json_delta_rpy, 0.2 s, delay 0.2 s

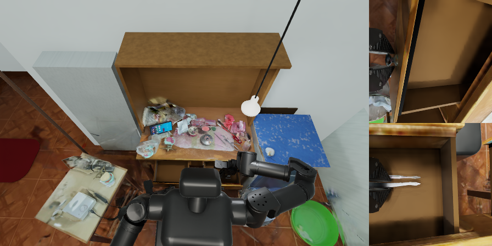R 294 -185 -71, 2 24 -97, 100 -4 1, 11. L 189 147 -72, 49 -50 -71, 0 -82 58, 20. Camera -128 31 1230, 54 3 -84, 3 -100 -2

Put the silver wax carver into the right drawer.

{"right": {"position": {"x": -0.1, "y": -0.4, "z": 31.3}, "rotation": {"roll": -0.1, "pitch": -0.2, "yaw": -2.8}, "grip": 0.19}, "left": {"grip": 0.05}}
